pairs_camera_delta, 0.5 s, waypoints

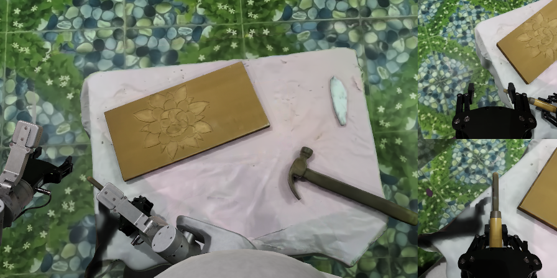R -186 158 1263, -50 -20 84, 61 -77 18, 21. L -324 40 1156, 19 -41 89, 96 29 -7, 60. Camera 1298, 0 -24 -97

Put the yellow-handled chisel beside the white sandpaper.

R: position x=+83 y=-57 z=-24 rotation rx=-1.4 ry=+3.0 rz=+8.5 grip=-21 | L: position x=+0 y=+1 z=+0 rotation rx=-0.2 ry=-0.2 rz=+0.3 grip=+1
